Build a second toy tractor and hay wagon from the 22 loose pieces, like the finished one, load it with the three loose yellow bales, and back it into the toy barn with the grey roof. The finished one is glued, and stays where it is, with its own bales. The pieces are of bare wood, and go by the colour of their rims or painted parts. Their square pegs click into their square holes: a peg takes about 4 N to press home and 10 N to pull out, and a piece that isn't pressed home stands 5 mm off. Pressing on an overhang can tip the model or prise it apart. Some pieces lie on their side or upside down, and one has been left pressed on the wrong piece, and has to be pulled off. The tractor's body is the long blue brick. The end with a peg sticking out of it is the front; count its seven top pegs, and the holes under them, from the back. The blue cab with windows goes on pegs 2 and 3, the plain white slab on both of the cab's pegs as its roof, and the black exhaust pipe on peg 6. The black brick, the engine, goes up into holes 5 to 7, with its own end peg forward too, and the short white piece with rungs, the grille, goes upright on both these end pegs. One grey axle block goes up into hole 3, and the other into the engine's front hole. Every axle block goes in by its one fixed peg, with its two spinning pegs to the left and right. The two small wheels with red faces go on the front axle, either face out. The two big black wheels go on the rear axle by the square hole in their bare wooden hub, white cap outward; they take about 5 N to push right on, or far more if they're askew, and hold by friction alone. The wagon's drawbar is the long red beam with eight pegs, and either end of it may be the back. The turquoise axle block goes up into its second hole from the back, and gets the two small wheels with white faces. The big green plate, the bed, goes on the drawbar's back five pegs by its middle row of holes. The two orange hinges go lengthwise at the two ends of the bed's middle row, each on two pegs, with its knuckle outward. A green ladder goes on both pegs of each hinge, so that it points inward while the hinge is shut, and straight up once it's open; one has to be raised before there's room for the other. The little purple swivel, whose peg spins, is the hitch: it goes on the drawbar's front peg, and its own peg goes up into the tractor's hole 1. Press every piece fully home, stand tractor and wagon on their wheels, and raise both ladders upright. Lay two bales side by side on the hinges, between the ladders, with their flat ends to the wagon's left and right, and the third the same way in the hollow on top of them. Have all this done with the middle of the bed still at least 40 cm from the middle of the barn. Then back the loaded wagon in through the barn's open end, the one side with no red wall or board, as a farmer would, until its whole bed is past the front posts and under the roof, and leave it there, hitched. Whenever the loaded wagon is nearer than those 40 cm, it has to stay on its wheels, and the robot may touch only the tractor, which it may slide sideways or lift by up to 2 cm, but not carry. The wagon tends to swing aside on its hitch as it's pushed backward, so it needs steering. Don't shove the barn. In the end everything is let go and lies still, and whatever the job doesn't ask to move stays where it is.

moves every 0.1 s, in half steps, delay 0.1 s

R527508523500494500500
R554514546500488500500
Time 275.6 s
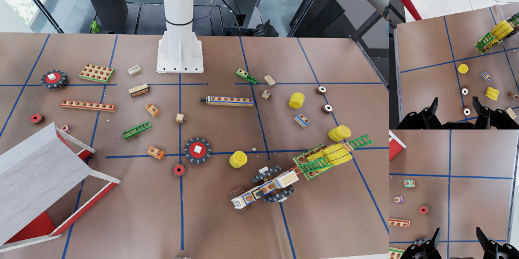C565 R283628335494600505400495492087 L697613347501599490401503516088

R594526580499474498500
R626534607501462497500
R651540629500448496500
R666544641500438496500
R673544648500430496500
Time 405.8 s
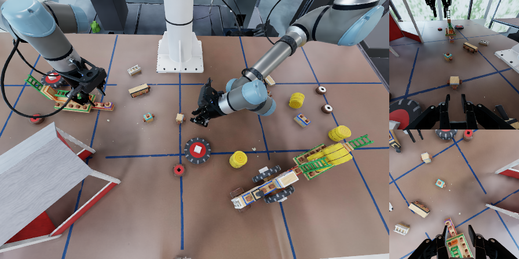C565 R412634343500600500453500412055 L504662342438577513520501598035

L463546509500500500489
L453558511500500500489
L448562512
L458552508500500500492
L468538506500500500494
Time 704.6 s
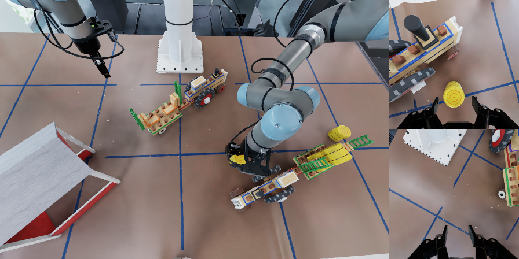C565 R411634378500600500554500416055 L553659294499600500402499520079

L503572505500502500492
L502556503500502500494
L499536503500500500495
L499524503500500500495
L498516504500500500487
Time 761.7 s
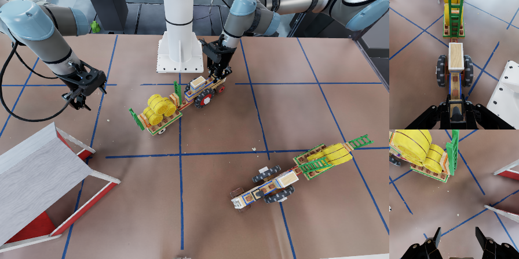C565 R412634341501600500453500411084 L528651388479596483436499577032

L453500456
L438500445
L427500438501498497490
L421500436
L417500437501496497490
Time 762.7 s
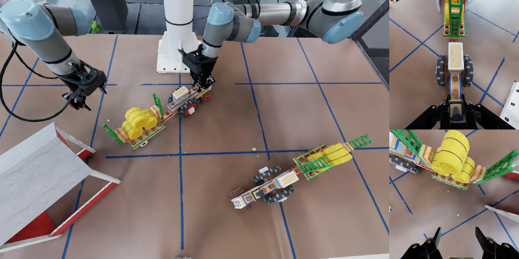C565 R412634341501600500453500411084 L508651373481597483434500575032

L417500449500494500490
L425500453
L447500465
L464500478
L481500489
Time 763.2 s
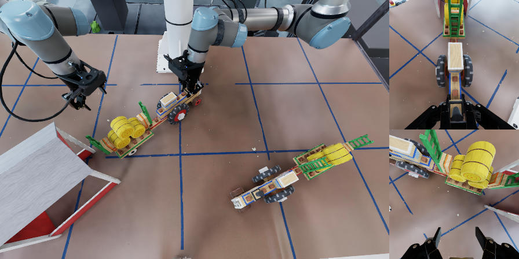C565 R412634341501600500453500411084 L496651366481597482431500573032

L490500495
L496500498
hold
hold
hold
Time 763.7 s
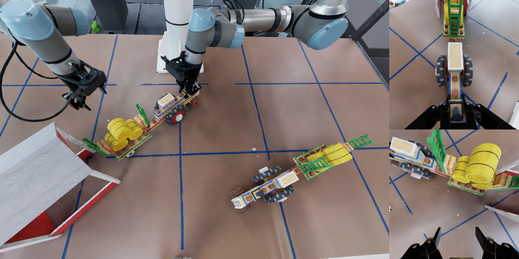C565 R412634341501600500453500411084 L494651365481597482431500573032

hold
L485500488502498499490
L469498477
L450498463
L438498454502496499490
L429500448
L426500443500494500490
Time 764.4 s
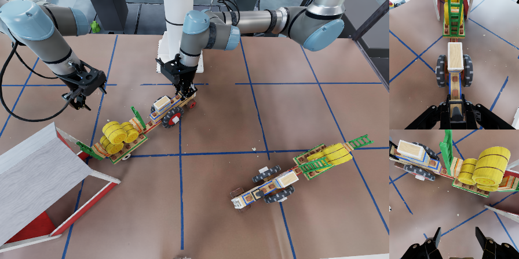C565 R412634341501600500453500411084 L489651361482597482431500572032

L423500440
L421500439
L422500438
L422500438500496500490
L430500443
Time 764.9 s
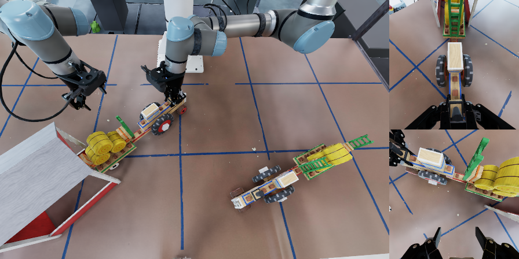C565 R412634341501600500453500411084 L478651352482597482429500570032

L438500447
L455500463
L470500476
L484500486
L492500495
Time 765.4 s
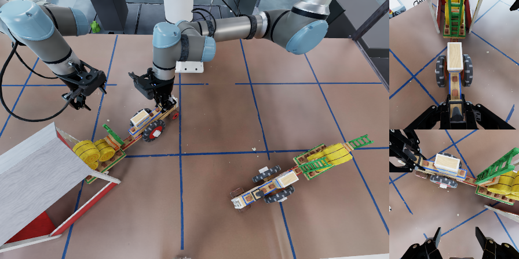C565 R412634341501600500453500411084 L470651345483597481428500569032

L496500498
hold
hold
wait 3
L485498491
L469498482500498500490
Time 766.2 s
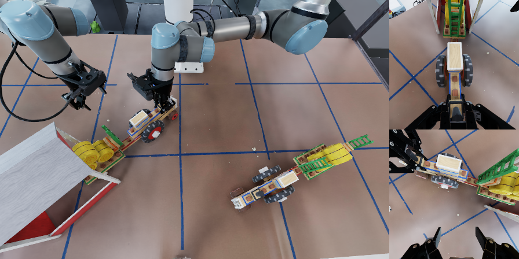C565 R412634341501600500453500411084 L469652344483597481428500569032

L452498469
L438498459
L429498453500496500490
L426498448
L427498445
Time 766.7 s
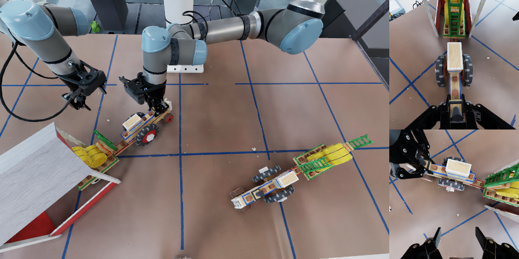C565 R412634341501600500453500411084 L462651339483597481427501569032

L427498442
L428498439501498502490
L430498438
L436498441
L444498446
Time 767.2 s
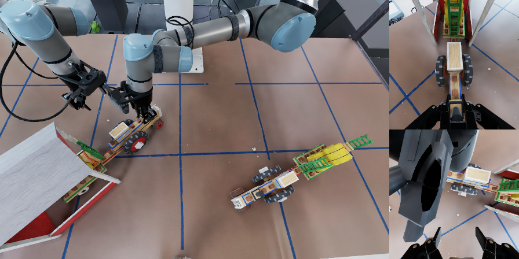C565 R412634341501600500453500411084 L451652330483597481426500567032

L459498462
L475498476
L484498486
L491498494
L496498498
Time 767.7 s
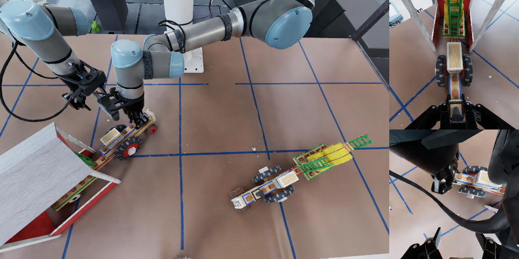C565 R412634341501600500453500411084 L446652325483597481426500567032

hold
hold
hold
R479496518 L497498499500500500523
R454492536 L497498499500500500523
R426486562 L497498499500500500523
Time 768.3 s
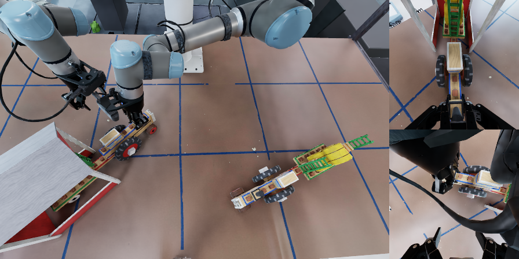C565 R411634341500600500453500412084 L445652325483597481426500567032

R404482580 L497498499500500500523
R394480590 L501488502500500500515
R390478592 L505478504
R402478584 L511446510
R414480574 L519418514
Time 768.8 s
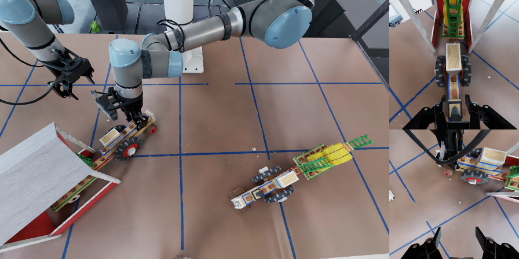C565 R397632352500600500453500412084 L445650325483597481426500568055

R436484555 L526392519
R455488541 L530370524
R473492524 L532364527
R485496514 L532362527
R493498507 L528384522
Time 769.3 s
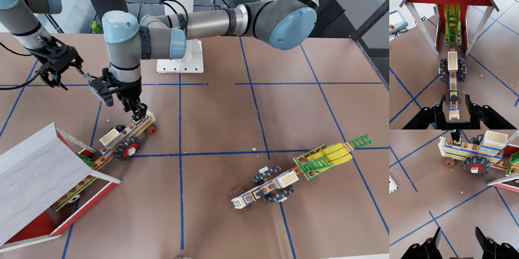C565 R388630360500600500453500412084 L447636328483597481426500568055

R498498504 L524408518
L519440511
L513466506
L509482503
L507492500
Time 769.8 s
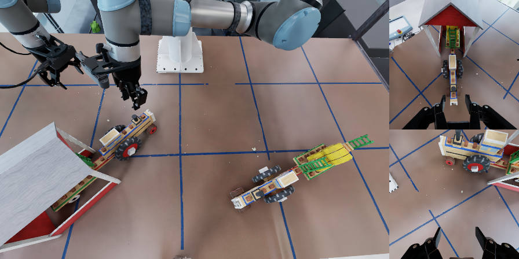C565 R387630361500600500453500412084 L450621331483597481426500568055

L507498500
L506500498
L504502500
L504502500
hold
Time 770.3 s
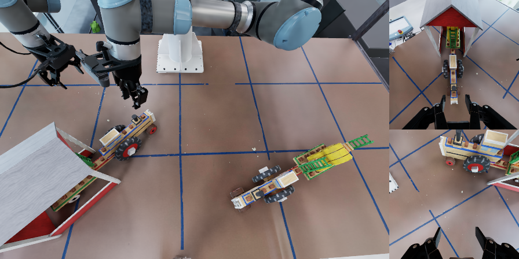C565 R387630361501600500453500411084 L451620331483597481426500567055

hold
hold
hold
hold
hold
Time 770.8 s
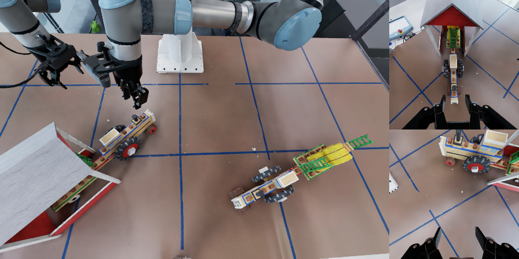C565 R387630361501600500453500411084 L451620331483597481426500567055

hold
hold
hold
hold
hold
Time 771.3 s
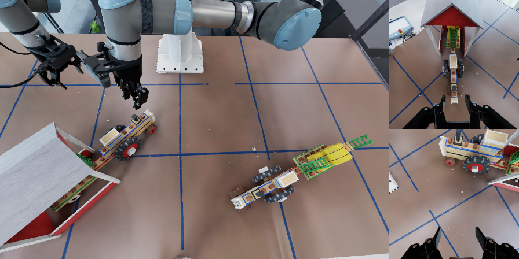C565 R387630361501600500453500411084 L451620331483597481426500567055

hold
hold
hold
hold
hold
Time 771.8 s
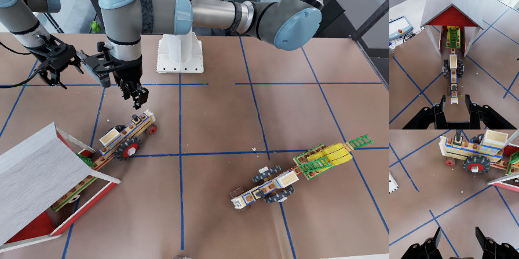C565 R387630361501600500453500411084 L451620331483597481426500567055

done
